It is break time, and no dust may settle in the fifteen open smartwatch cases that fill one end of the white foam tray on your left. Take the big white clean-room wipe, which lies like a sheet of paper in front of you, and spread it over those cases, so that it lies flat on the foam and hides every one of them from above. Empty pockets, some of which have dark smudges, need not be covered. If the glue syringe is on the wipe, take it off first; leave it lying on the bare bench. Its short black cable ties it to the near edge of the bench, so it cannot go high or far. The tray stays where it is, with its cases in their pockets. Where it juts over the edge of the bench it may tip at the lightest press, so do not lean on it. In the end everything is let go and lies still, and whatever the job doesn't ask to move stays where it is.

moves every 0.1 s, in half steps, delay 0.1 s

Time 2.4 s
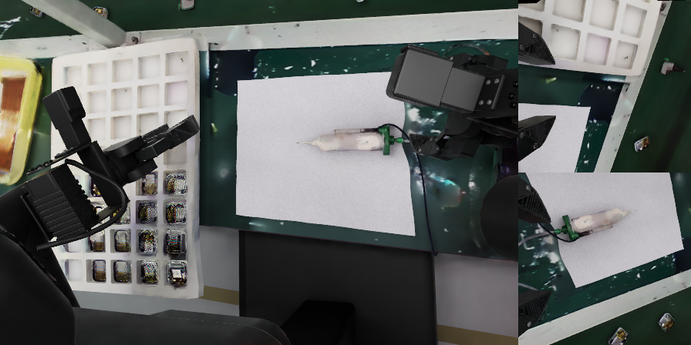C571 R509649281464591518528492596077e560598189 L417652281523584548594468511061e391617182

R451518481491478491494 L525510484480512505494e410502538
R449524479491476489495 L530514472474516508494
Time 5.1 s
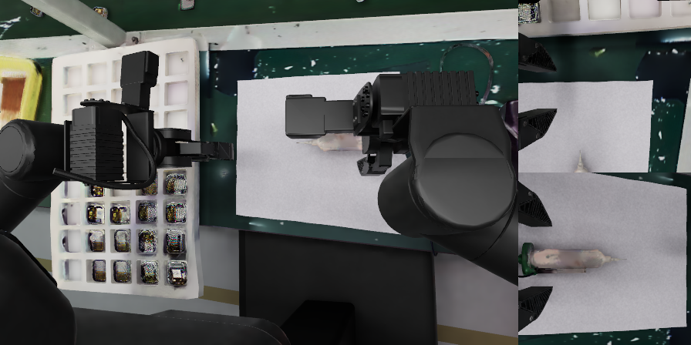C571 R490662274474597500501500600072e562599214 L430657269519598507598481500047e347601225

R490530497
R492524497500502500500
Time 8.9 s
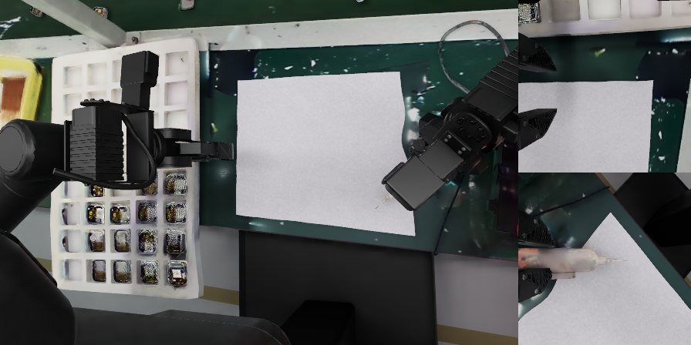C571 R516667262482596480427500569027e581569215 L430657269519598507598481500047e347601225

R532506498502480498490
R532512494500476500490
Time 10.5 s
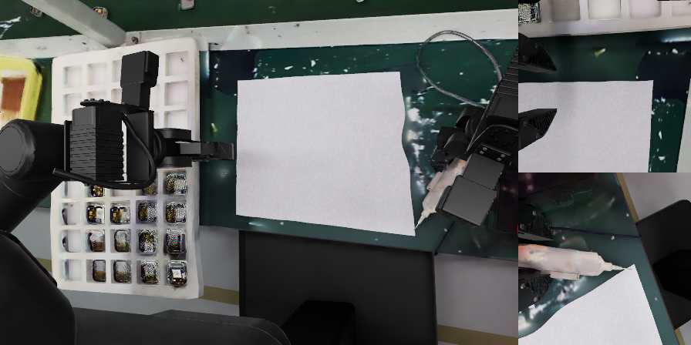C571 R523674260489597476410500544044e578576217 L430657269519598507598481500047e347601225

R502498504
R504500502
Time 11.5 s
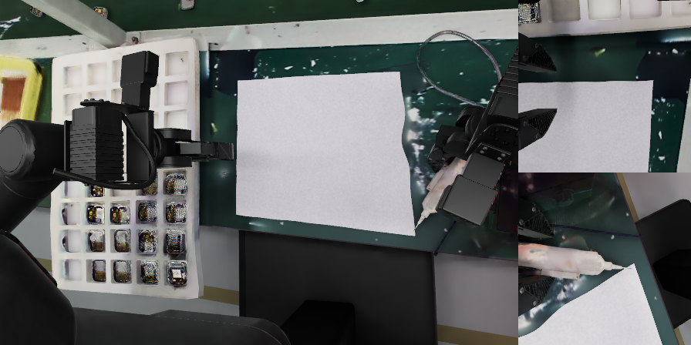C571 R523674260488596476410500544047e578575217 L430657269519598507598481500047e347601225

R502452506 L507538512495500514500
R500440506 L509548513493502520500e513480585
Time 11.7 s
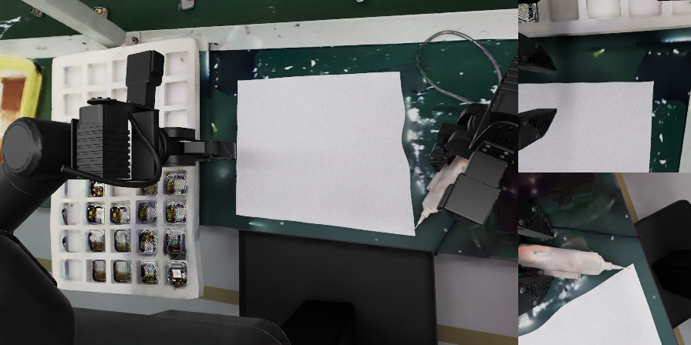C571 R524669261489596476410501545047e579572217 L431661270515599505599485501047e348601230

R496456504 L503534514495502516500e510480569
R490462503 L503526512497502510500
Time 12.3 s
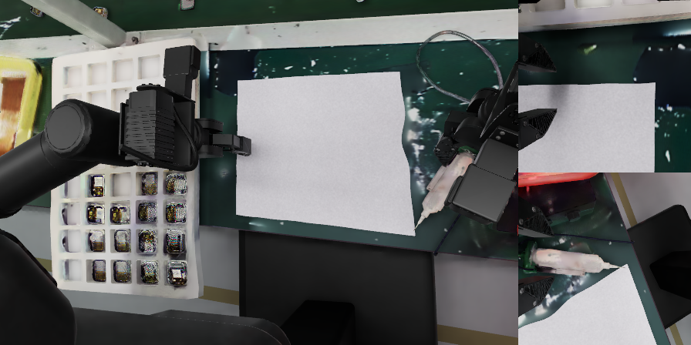C571 R525658262490597476410501544048e582564218 L432670272503600500600497501047e352599242

R492486501 L500508506
R490488499 L500510502
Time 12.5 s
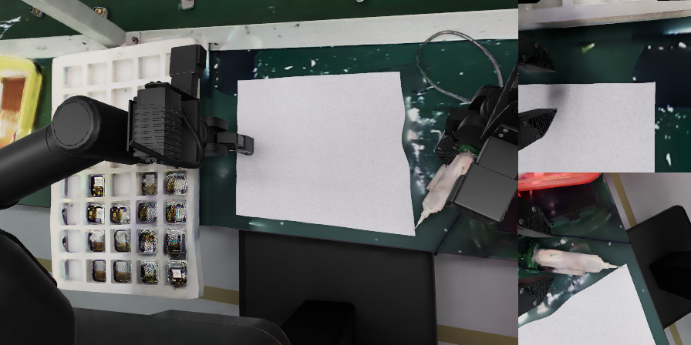C571 R525657262490597476410501544048e582563218 L433670273502600500600498500047e353598244

R490486499 L500512502498500502500
R490486499 L500512502e502482528
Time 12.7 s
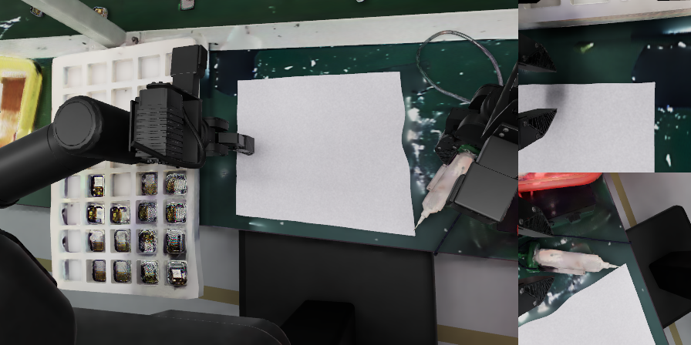C571 R525656262490597476410501544048e582562218 L433671273502600500600498500047e353598245

R490486499 L500512502e498476532
R490488499 L494510504502502504500
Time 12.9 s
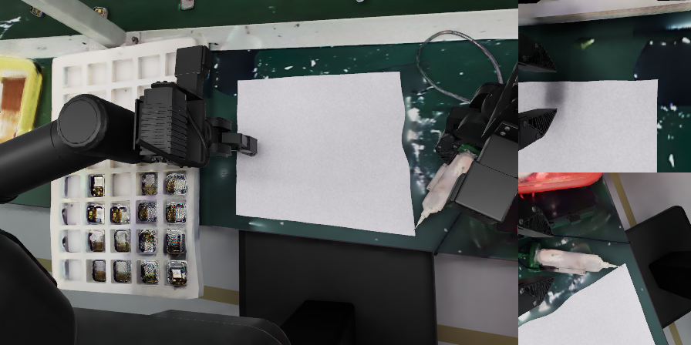C571 R525655262490597476410501544048e583561218 L433672273502600499600498500047e353597247

R492492499 L496510502
R490496499 L500510500
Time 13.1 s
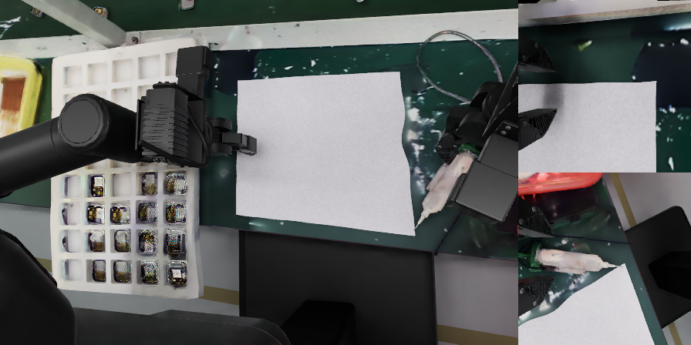C571 R525654262490597477410501544048e583561218 L433674273501600500600499500047e353595248

R490498499 L500506502500500500460e499486516
R490498499 L502502500500500500460e499486516
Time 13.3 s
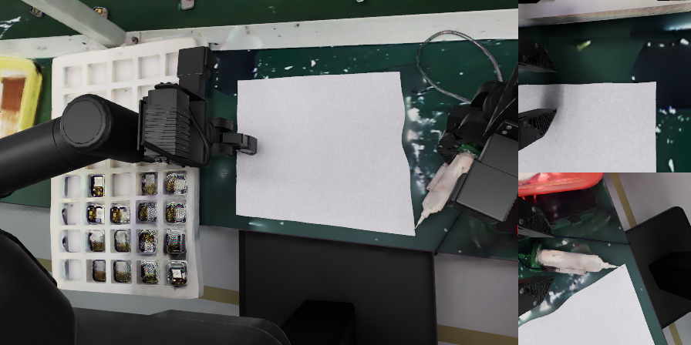C571 R525654262490597477410502544048e583560218 L433674273501600500600499500042e353595249

R490498499 L496500504500500502463
R492498499 L500500500500500500482
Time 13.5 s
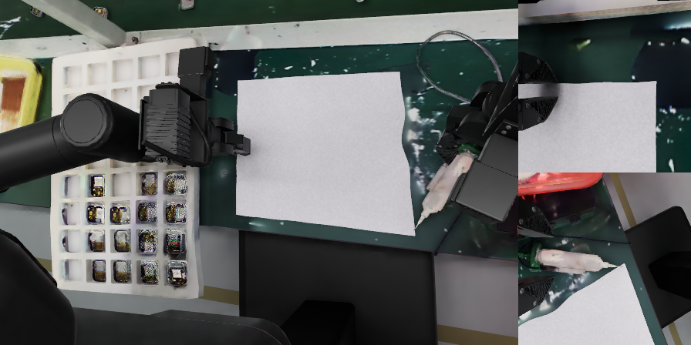C571 R525654262490597476410501544048e583561218 L433674273501600500600499500009e353594250

R494498498 L498500500500500500492
R496498498 L500500498500500500492
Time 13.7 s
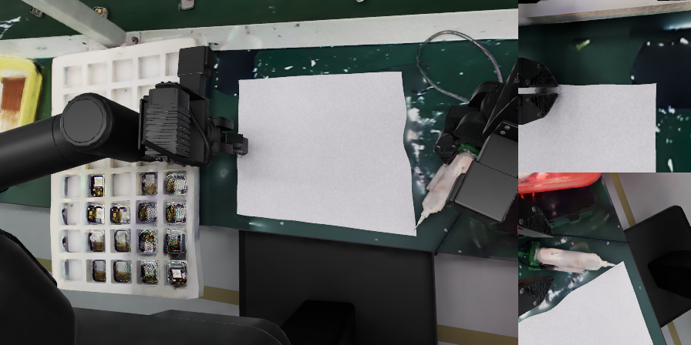C571 R524654262489597476410501544048e583561218 L433674273501600500600499500009e353594250

L500500498500500500492
hold
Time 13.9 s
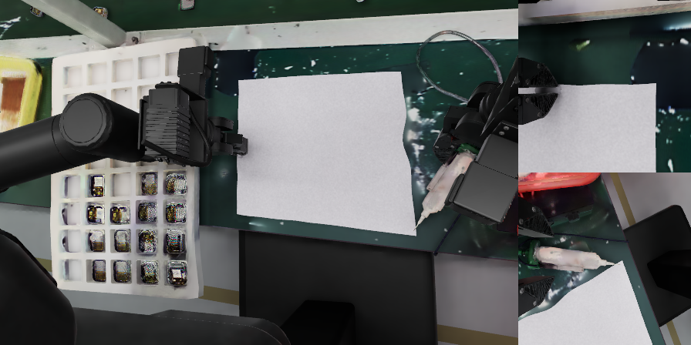C571 R524653262489597477410500544048e583561218 L433674273501600500600499500009e353594250

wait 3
L496492498
L494484496
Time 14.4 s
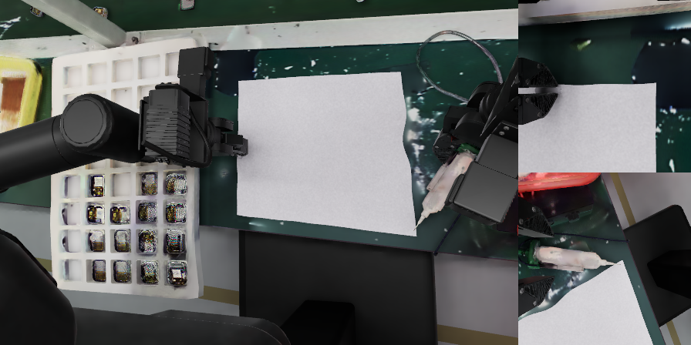C571 R524653262489597477410500544048e583561218 L432674273501600500600499500009e352593250

L483468491
L475456488e466460504
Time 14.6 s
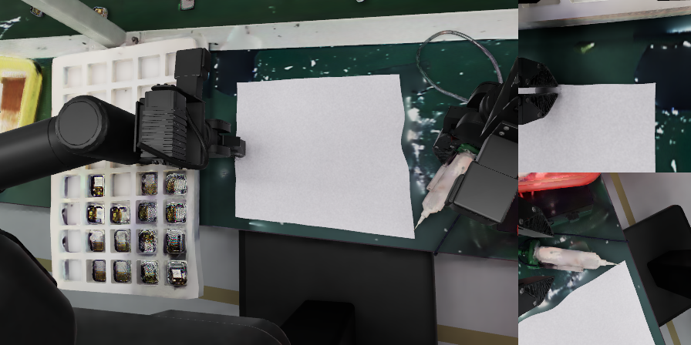C571 R524653262489597476410500544048e583561218 L432672272501600500600499500009e351592250

L462460476500498496492e449450491
L452466469502498494492
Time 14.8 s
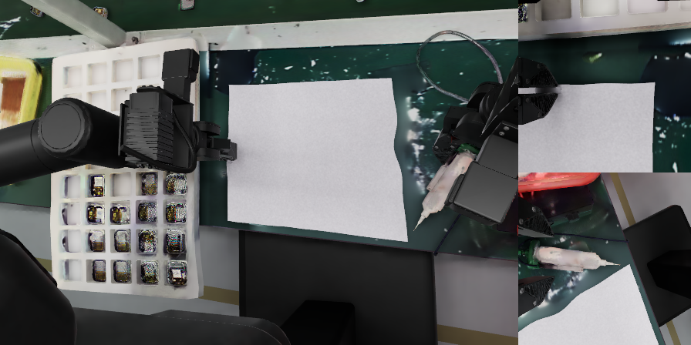C571 R524653262489597476410500544048e583561218 L429668270501600500600499501009e347588249

L456478471
L458488465500496496492
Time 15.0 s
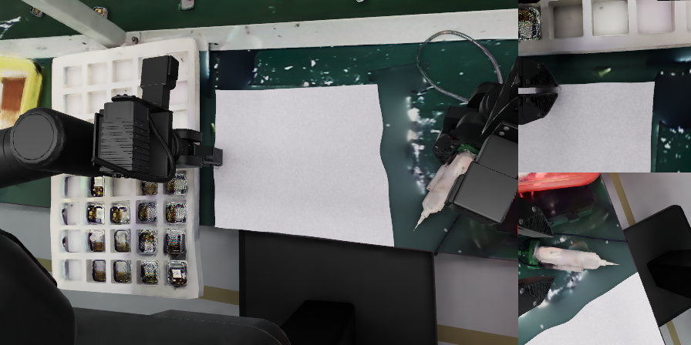C571 R524653262489597476410500544048e583561218 L424665267503600500600497501009e341584246

L451496459500496494492
L443498452500496494492
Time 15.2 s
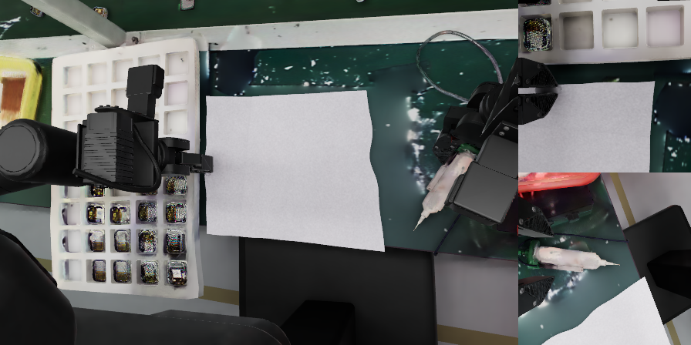C571 R524653262489597476410500544048e583561218 L419664264505600501600495503009e337580241

L464500466
L462502464498498498492
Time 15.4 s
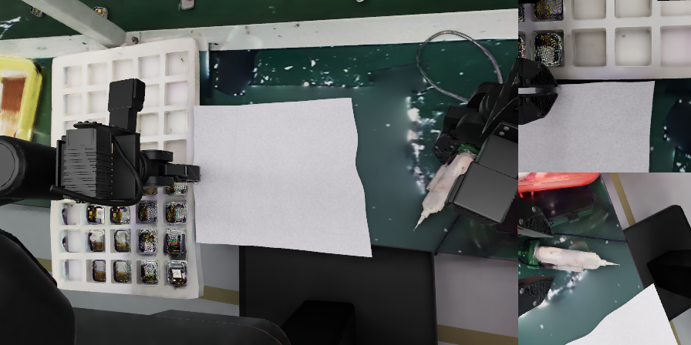C571 R524653262489597476410500544048e583561218 L414664260507600501600493504009e332576236

L453504459
L441506450500498498492
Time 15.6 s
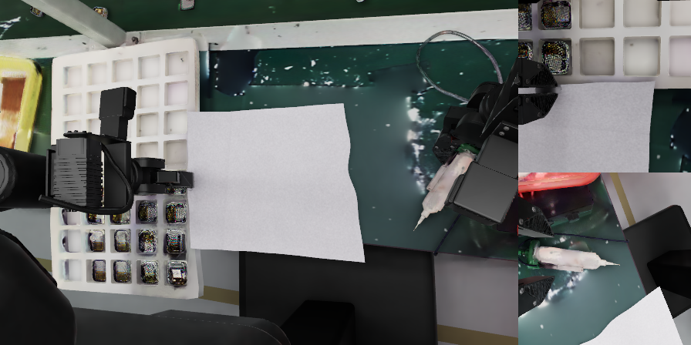C571 R524653262489597476410500544048e583561218 L411664257508600501600492505009e329572232

L462504464
L458504465498498498492
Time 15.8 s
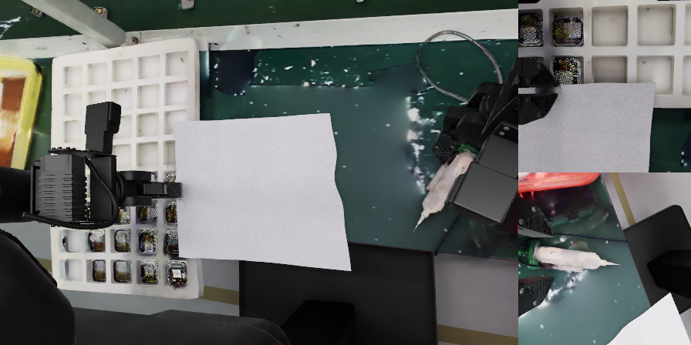C571 R524653262489597476410500544048e583561218 L405664253509600502599491506009e326567226

L451506461
L435508454
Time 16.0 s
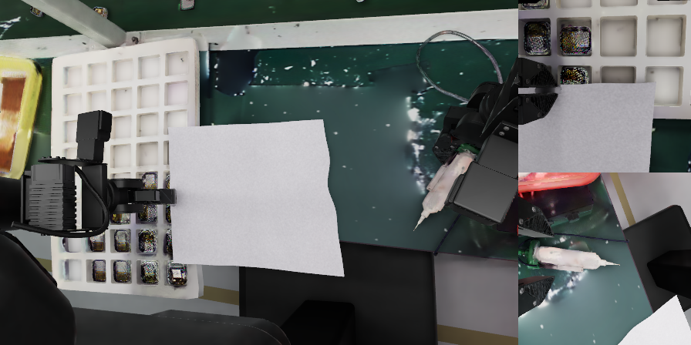C571 R524653262489597476410500544048e583561218 L400665249510599502599489506009e324561221

L460506466
L456504473498498500492
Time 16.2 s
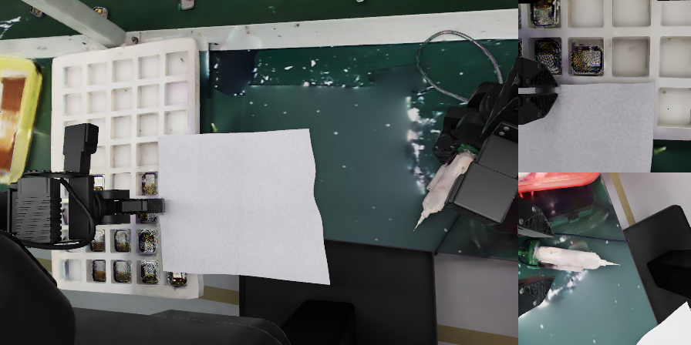C571 R524653262489597476410500544048e583561218 L395665246510599502599490506009e322557218

L446504471
L426506467
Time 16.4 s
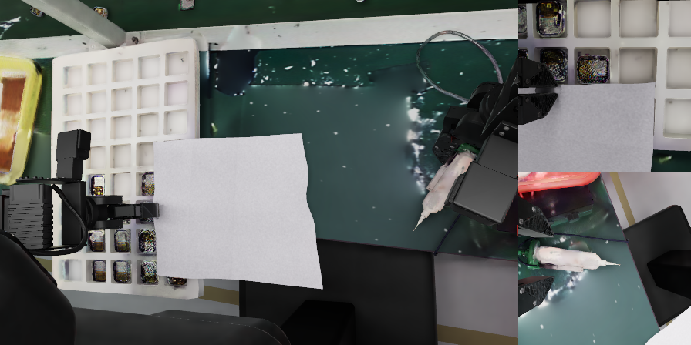C571 R524653262489597476410500544048e583561218 L390666243511599502599489507009e322551213

L453506479
L449504483
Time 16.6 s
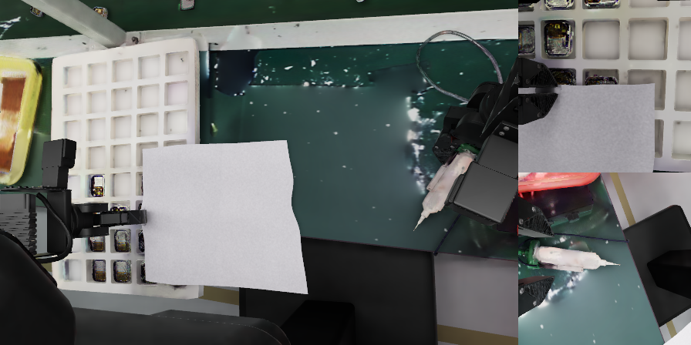C571 R524653262489597476410500544048e583561218 L385666241511599502599489507009e321547211

L439504484
L419506481
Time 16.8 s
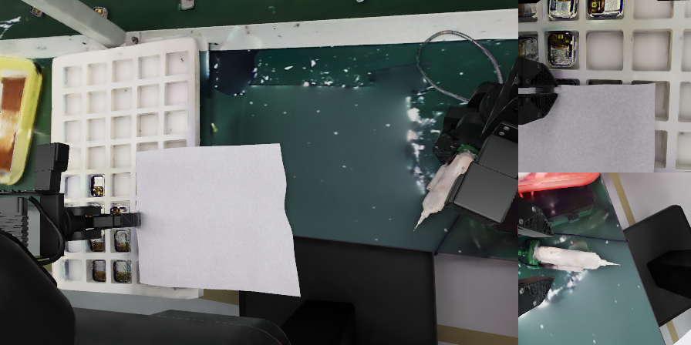C571 R524653262489597476410500544048e583561218 L379666239511599502599488507009e322543208

L447504485
L447504487
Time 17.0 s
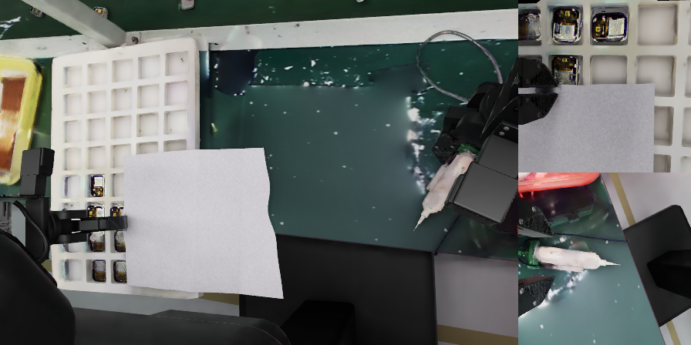C571 R524653262489597476410500544048e583561218 L373667238511599501599489507009e322539205

L439504486
L419506485
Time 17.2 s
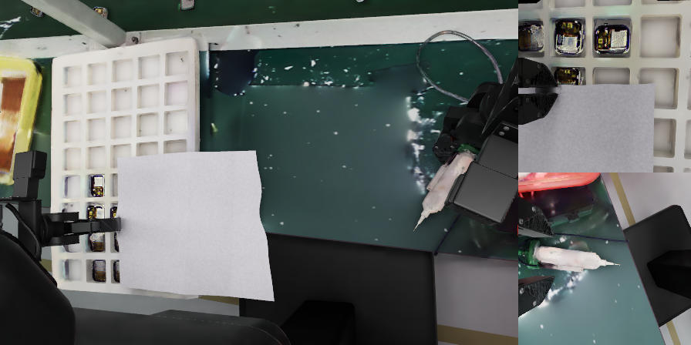C571 R524653262489597476410500544048e583561218 L369667237512599502599488507009e322537204

L447504487
L447504489
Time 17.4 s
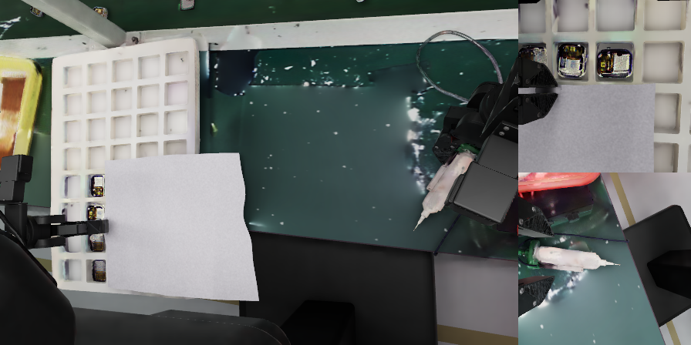C571 R524653262489597476410500544048e583561218 L362667236511599502599489507009e323534202

L443504490
L433506490e504476502
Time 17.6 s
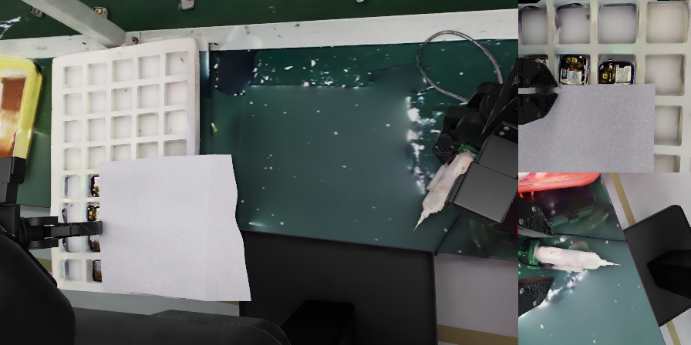C571 R524653262489597476410500544048e583561218 L356668235511599501599489507009e324532201

L451504493e502482508
L460502495
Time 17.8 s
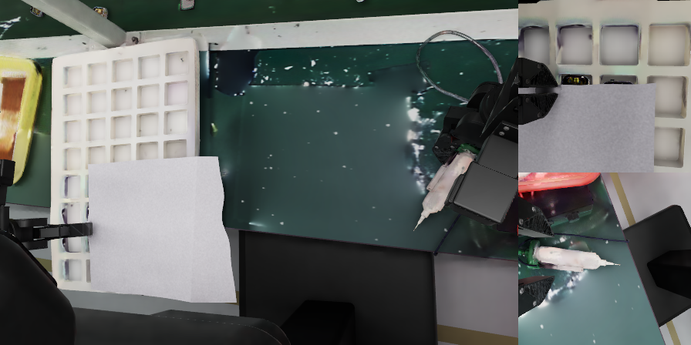C571 R524653262489597476410500544048e583561218 L352668234511599501599489507009e324530201

L466502496
L468502496
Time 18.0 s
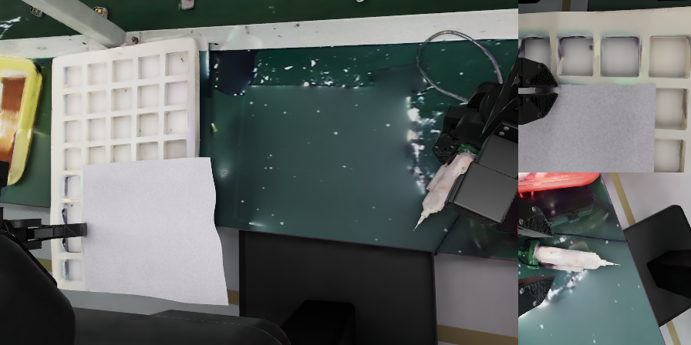C571 R524653262489597476410500544048e583561218 L348668234511599501599489507009e324529201

L474502498
L478502497
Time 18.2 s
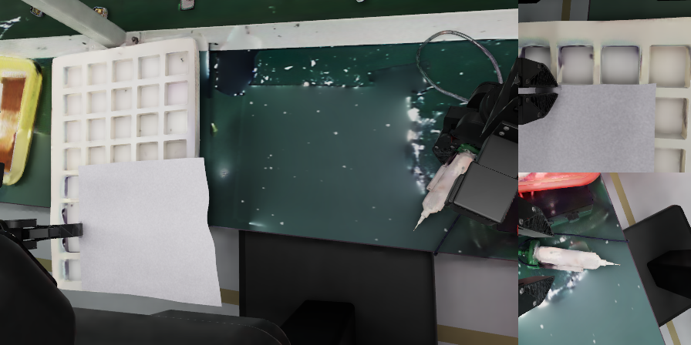C571 R524653262489597476410500544048e583561218 L346668234511599501599489507009e324529201

L484502497
L486502497
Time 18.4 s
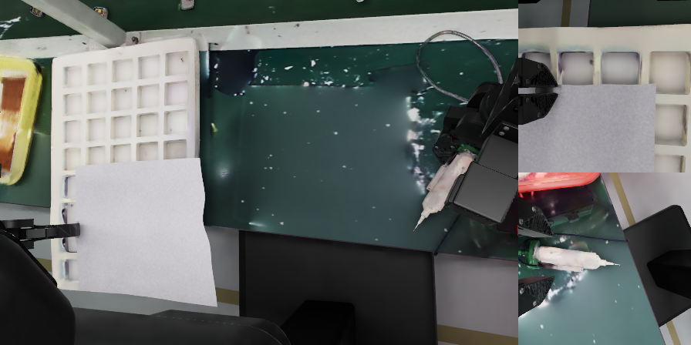C571 R524653262489597476410500544048e583561218 L345668234511599501599489507009e324529201

L488502497
L486502497
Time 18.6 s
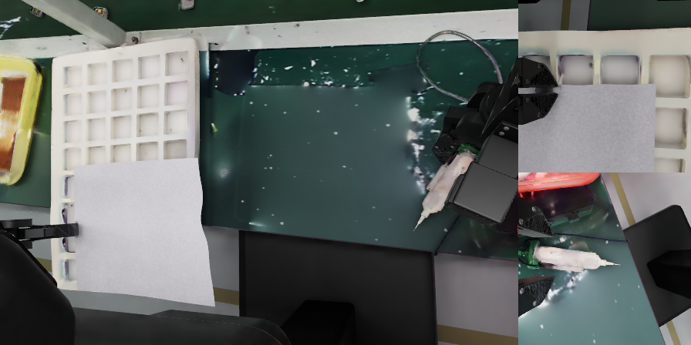C571 R524653262489597476410500544048e583561218 L343669234511599501599489507009e324528201

L486502497
L488500497
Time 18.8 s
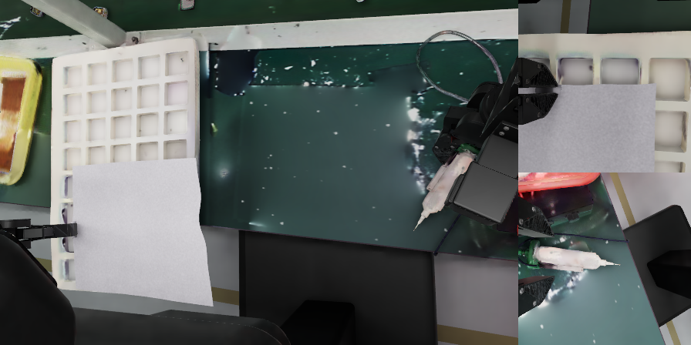C571 R524653262489597476410500544048e583561218 L342669234511599501599489507009e324528201

L492500497
L494500496
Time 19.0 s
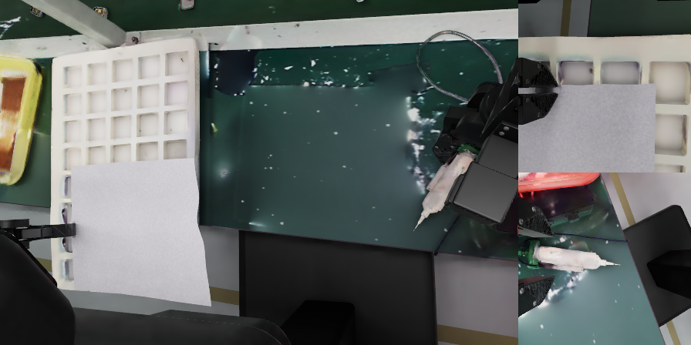C571 R524653262489597476410500544048e583561218 L342669234511599501599489507009e324528201

L496500498
hold
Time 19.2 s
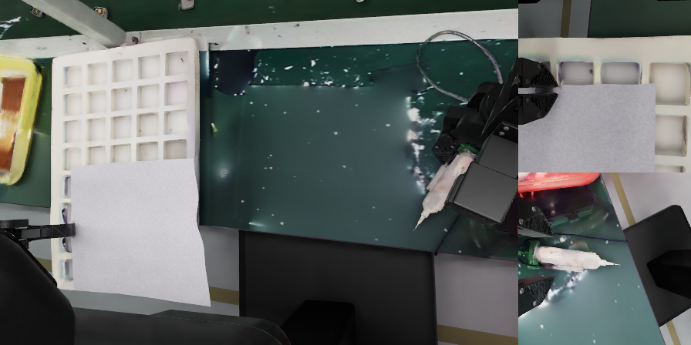C571 R524653262489597476410500544048e583561218 L341669234511599501599489507009e324528201

hold
hold
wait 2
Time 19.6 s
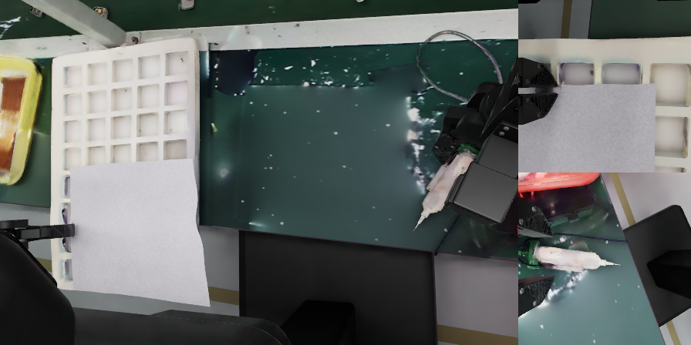C571 R524653262489597476410500544048e583561218 L341669234511599501599489507009e324528201

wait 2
L500500500500500498520
L500500500500500498520
L500500500500500500517
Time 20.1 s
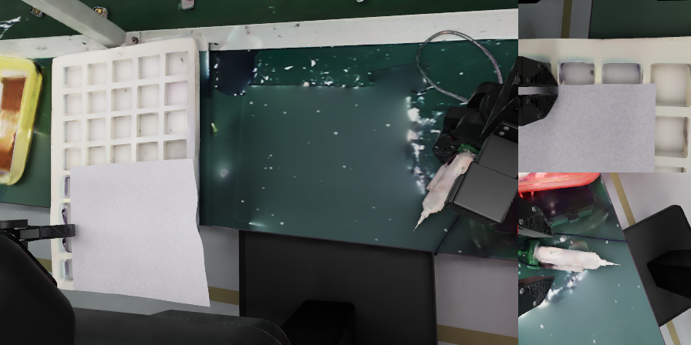C571 R524653262489597476410500544048e583561218 L341669234511599501599489507016e324528201

L500500500500500500507
hold
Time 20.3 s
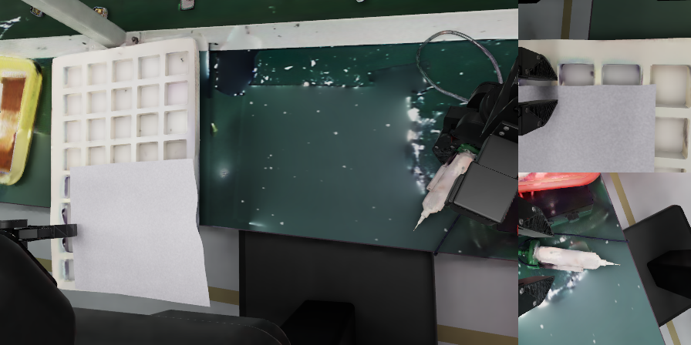C571 R524653262489597476410500544048e583561218 L341669234511599501599489507026e324528201

hold
hold
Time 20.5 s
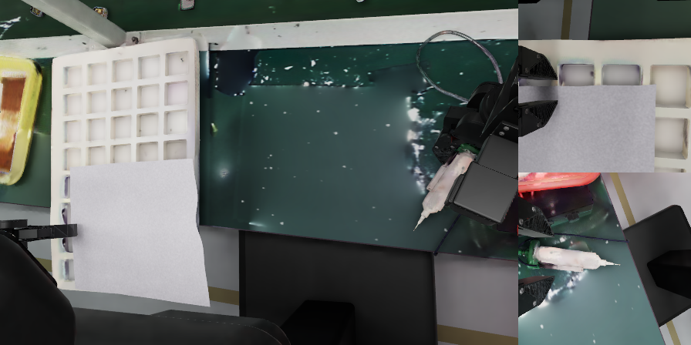C571 R524653262489597476410500544048e583561218 L341669234511599501599489507027e324528201

hold
L500492500
L500482500
L496460500
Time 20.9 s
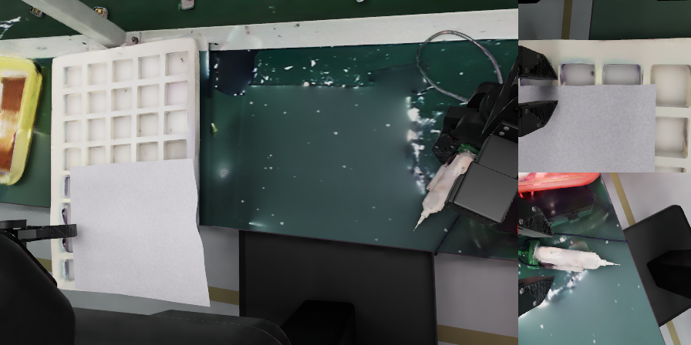C571 R524653262489597476410500544048e583561218 L341668233511599501599489507027e325527201

L494442502
L490436507
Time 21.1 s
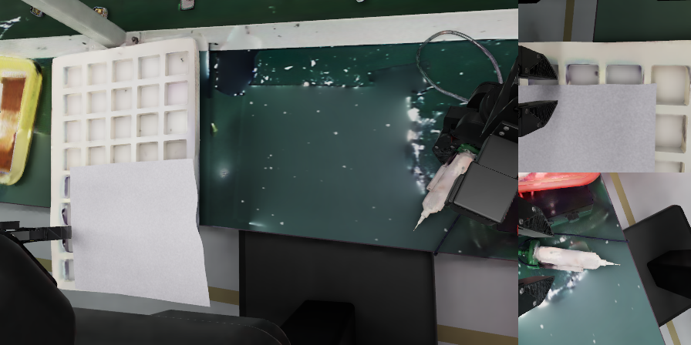C571 R524653262489597476410500544048e583561218 L340661233511599500599489507027e327522198

L492436506
L494452506
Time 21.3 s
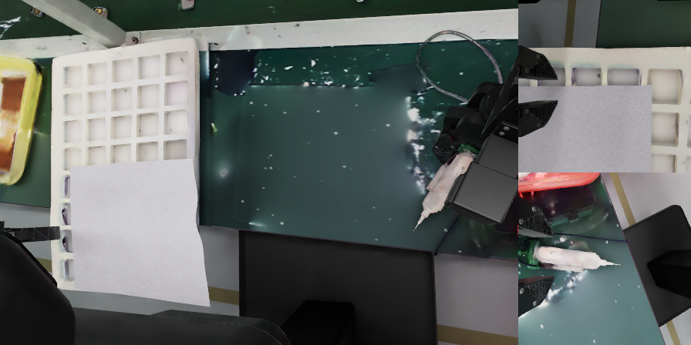C571 R524653262489597476410500544048e583561218 L340655233512599500599489507027e329518196

L496468506
L502486504
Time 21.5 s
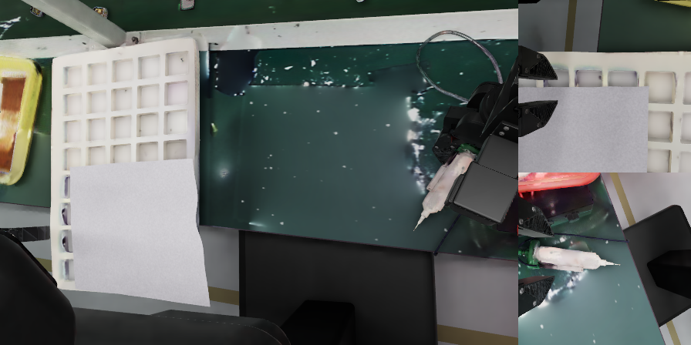C571 R524653262489597476410500544048e583561218 L339652233511599500599489507027e330515195

L500496504
hold
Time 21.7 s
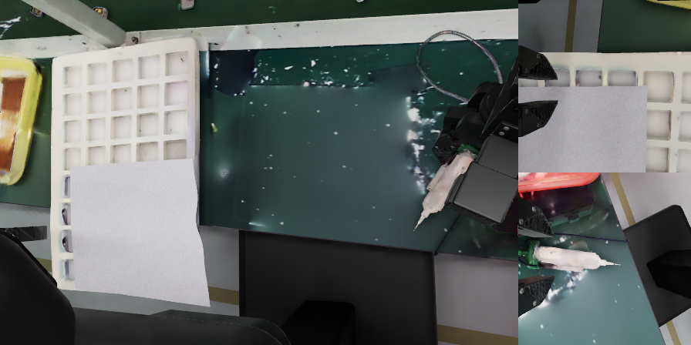C571 R524653262489597476410500544048e583561218 L339651233511599501599489507027e330515195

hold
hold
